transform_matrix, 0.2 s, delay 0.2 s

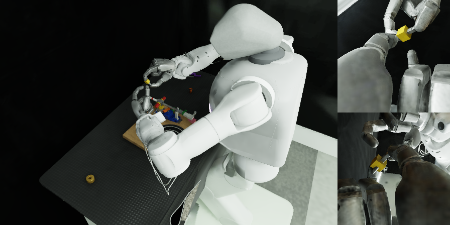R 477 68 330, 22 88 -43, -63 -21 -75, 31, tips -43 -77 197, -40 -116 196, -21 -77 97, -3 -80 91, 17 -87 79. L 478 102 321, 13 -85 51, 80 -21 -56, 28, tips -44 82 195, -42 116 194, -20 80 101, 0 82 92, 19 85 84. Camera -75 837 1086, 35 -61 -71, -86 -51 1
right matrix: 0.748 -0.628 0.216 0.477 -0.432 -0.212 0.877 0.068 -0.504 -0.749 -0.430 0.330; gripper: 0.031; thumb: -0.043 -0.077 0.197; index: -0.040 -0.116 0.196; middle: -0.021 -0.077 0.097; ring: -0.003 -0.080 0.091; little: 0.017 -0.087 0.079
left matrix: -0.583 0.802 0.133 0.478 -0.481 -0.209 -0.851 0.102 -0.655 -0.560 0.508 0.321; gripper: 0.028; thumb: -0.044 0.082 0.195; index: -0.042 0.116 0.194; middle: -0.020 0.080 0.101; ring: 0.000 0.082 0.092; little: 0.019 0.085 0.084

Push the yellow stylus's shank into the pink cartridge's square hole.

right matrix: 0.748 -0.628 0.215 0.477 -0.430 -0.213 0.877 0.067 -0.505 -0.749 -0.429 0.330; gripper: 0.000
left matrix: -0.571 0.810 0.135 0.479 -0.490 -0.204 -0.848 0.085 -0.659 -0.550 0.513 0.329; gripper: 0.031
